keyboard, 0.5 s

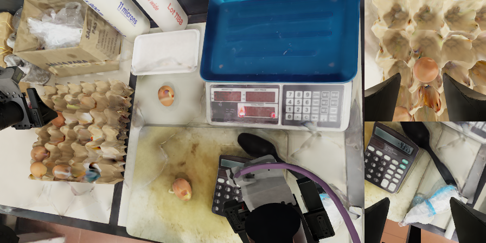R -47 551 -25, -18 76 62, 96 -1 29, 81. L -662 615 212, 1 85 53, 100 2 -5, 57. Camera 744, -36 90 23, 93 37 0

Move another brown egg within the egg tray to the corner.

R> d10 f2 s1 k1 e1 L> f16
